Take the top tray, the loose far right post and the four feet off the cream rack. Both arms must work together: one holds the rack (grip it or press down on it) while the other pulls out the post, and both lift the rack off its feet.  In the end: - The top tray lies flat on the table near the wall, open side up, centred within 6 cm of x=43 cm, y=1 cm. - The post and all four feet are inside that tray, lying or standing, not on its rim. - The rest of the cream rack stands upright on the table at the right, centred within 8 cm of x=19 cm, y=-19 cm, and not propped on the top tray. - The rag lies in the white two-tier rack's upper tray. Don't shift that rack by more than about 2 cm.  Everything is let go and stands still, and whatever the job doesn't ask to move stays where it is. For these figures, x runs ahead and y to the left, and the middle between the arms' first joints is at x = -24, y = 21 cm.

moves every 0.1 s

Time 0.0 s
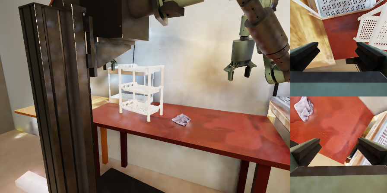C514 R617531468513596525598484514078e619516412 L428533585499600497583499444077e385509573

R490498504501498501468
R482492510502496501468
R469489514503492502477e500493521
R458486519504489504500e498492526
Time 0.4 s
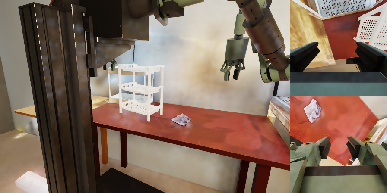C514 R606530471507596526597487521041e617516419 L428533585499600497583499444077e385509573

R450484522504487504507
R446482524504487504500
R443482525505486505500e483491541
R443482525505486505500e486489535
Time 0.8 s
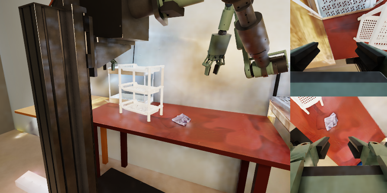C514 R582524480494595531592493539044e610513435 L428533585499600497583499444077e385509573

R444483523504486505500
R443482524505487505500
R444482524505487505500e482488530
R442482524505486506500e486486528
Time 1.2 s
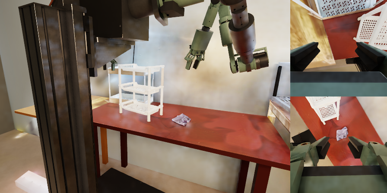C514 R558517489480592533583498556044e600510449 L428533585499600497583499444077e385509573

R444482523505486505500
R443482523504487505500
R443483524504487505500
R443484525504488505500e475490522
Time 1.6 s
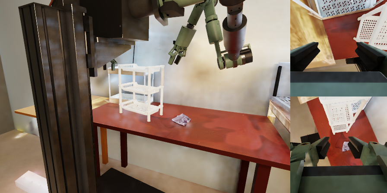C514 R534512499467589532570501571044e590507459 L428533585499600497583499444077e385509573

R444487526504490504500e473491520
R444489527504492503500
R445494529503494503500
R446497531502496502500
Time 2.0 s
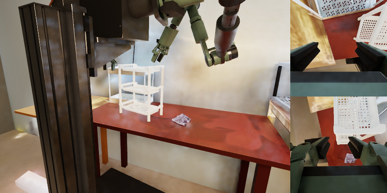C514 R510509510459586530562502578044e577504466 L428533585499600497583499444077e385509573

R449499531e460495513
R453500530e460495510
R466500522
R476499516
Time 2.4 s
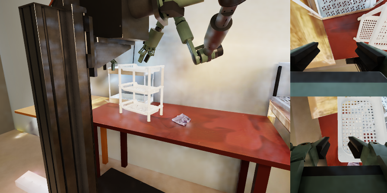C514 R493511520458586530561502579044e564502470 L428533585499600497583499444077e385509573

R488498509
R497496504
R500496502
R500496502
R500496503
R500497503
R500498501
hold
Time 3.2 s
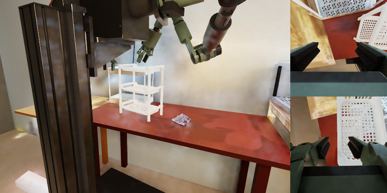C514 R492511522459586531562501579044e563501470 L428533585499600497583499444077e385509573

hold
hold
R494506506501499500490
R487513512501499500490
R485520514500500500493
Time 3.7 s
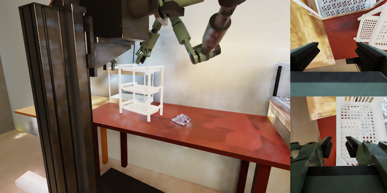C514 R488513525458585532561500579033e562502470 L428533585499600497583499444077e385509573

R484524514
R490522508
R497517502
R500509500500500500468
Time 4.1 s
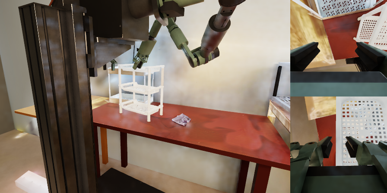C514 R484521528458585532561500580028e560505467 L428533585499600497583499444077e385509573

R500502500500500501468
R500500500500499500479
R500500500500499500488
R500500500500500500488
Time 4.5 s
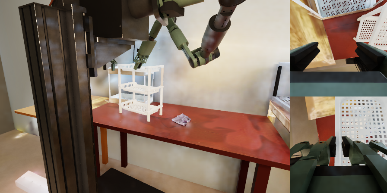C514 R484522528458585532560500580013e560505467 L428533585499600497583499444077e385509573

R500500500500500500488
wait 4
R500491500
R500481500
R502473501 Le484490508
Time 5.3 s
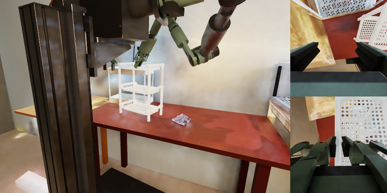C514 R485517528458585531561501580013e561503469 L428533584499600497583499444077e384508573

R504470500 Le479486511
R525479501500499500490
R545488503500497500490
R558496504500497500490 Le481486510
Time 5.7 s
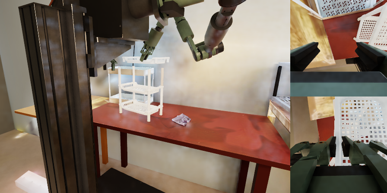C514 R497508529456585530557500582013e567498472 L428533585499600497583499444077e380506575

R562500504500497500490e534506490 Le477482512
R562502503499498500490e531506489
R562502503499498500490
R563502503500497500490
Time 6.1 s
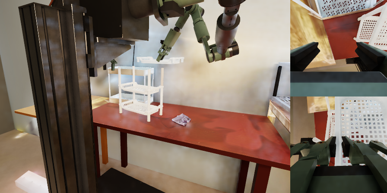C514 R523509530455585528553500585013e583499467 L428533585499600497583499444077e376503577

R564502504500497500490 Le485486508
R563501504500497500490e531497488 L504497500501504497471e483486507
R563501503500497501490e528496489 L507495500503508494471
R562502503499498501490 L515491498505513489478
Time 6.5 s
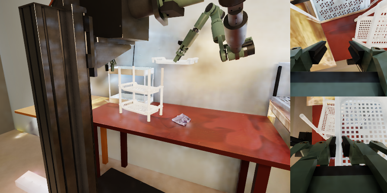C514 R550510532453585525547500588013e597498462 L430531584506600499577495436047e372500578

R562503503499498500490 L520488498507518486500
R559512503500498500490 L522486498508521484506
R557520503500498500490 L524484497508523483500
R544535502 L525484497508523483500
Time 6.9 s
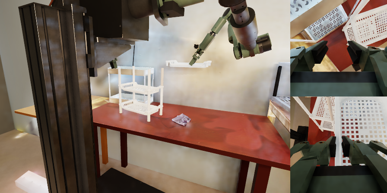C514 R575517533452585523544500590013e609496456 L441525584531595505549489413046e365503575

R531550501500499500490 L525484497508522482500
R518558500e497524481 L524485496508522482500
R510562500e491527482 L525484495508523482500
R506562500 L528487496507522483500
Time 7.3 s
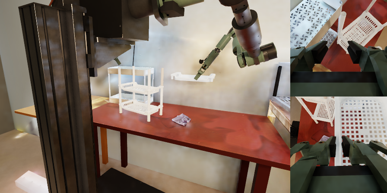C514 R583541533452585523543500590013e609505447 L451518583557582502512494401046e359508569

R506563499 L530490496507522484500
R506563498 L531499498505517487500
R506561499 L533507501503512490500
R506561500 L527512501501506495500
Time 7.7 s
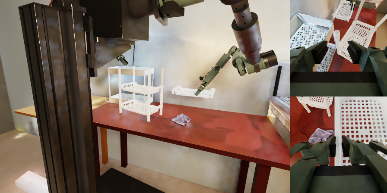C514 R585568533452585523543500590013e606512441 L464519584570572493489501401046e361515563

R505562500 L521514501
R505558499 L512507500
R505554499 L504500499
R502541500 L501498498
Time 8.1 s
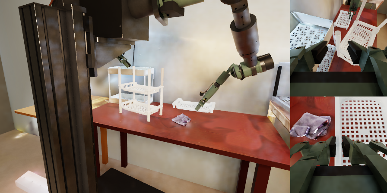C514 R587593532452585522543501590013e603515440 L468522584570571492489500401046e364517562

R501529500 L502498498
R500519501 L502499499
R500513501 L501498499
R500507500
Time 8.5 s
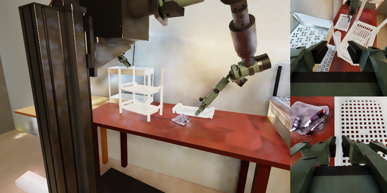C514 R588600532452585522543501590013e601515442 L468522584570571492488500401046e363516562

hold
hold
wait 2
R500500500499500500526
R500500500500500500526
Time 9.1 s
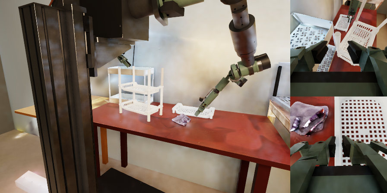C514 R588600533452585522543501590024e601515442 L468522584570571492488500401046e363516562

R500500500500500500523
R500500500500500500506
hold
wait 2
R504492498
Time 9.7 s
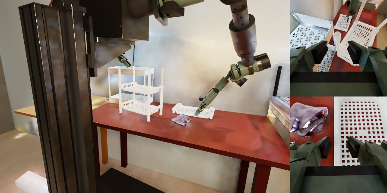C514 R587599533452585523543500590038e602515442 L468522584570571492488500401046e363516562

R507483496
R512470494
R515459491500501501500
R504451489504504505508 L509507498500501500490
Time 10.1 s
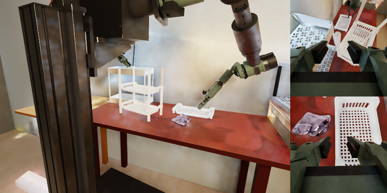C514 R591585531451583525545500589039e605516437 L469522584570571492488500401046e364516562

R492447487508507508508 L517514497500501499490
R476453484511509512506 L521518497500500499492
R464459485512510515500 L521519497
R460461484513511516500 L517515497
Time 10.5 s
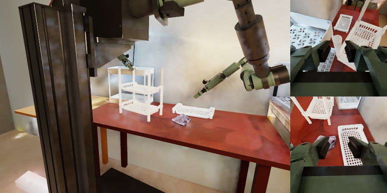C514 R580564525441567545557496582044e602526418 L477529583571570492488501401034e368520559

R460460486513512516500 L512511498
R459460485513512516500 L506506499500500500466
R458460486514511515500 L501502500500500500466
R458461487513511515500 L500500500500500500476
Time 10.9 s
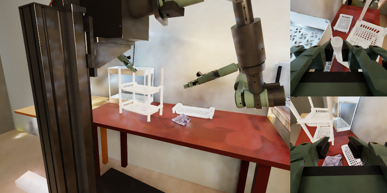C514 R563546520438542567572495570044e583537399 L479531583571570492488501401017e370521558

R458462489512512516500 L500500500500500500484
R454467500511510514500 L500500500500500500485
R452472513510509513500 L500500500500500500485
R459485524506506509500e448501504
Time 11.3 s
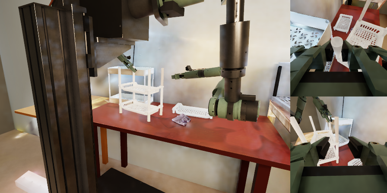C514 R543533522443518580581500558044e558541390 L479531583571570492488501401016e370521558

R464495531503503505500
R475499528502502502500
R483501521
R492501511e508501503
